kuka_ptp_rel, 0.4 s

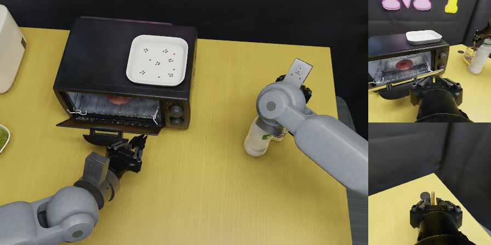R joints -6 51 -48 87 110 -6 73, 668 -289 131, 63 -35 -70, -48 -87 0, 18. L joints 48 -31 31 -123 -66 14 -41, 479 106 131, 80 -31 -51, -36 -93 0, 7. Camera 94 -28 995, 45 4 -89, 8 -100 0

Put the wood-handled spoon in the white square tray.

R: PTP_REL {A1 0.02, A2 -0.13, A3 -0.03, A4 0.11, A5 0.01, A6 -0.21, A7 -0.19}
R: GRIP(0.5)
L: PTP_REL {A1 -5.47, A2 -2.64, A3 -2.66, A4 3.66, A5 -4.11, A6 5.17, A7 2.09}
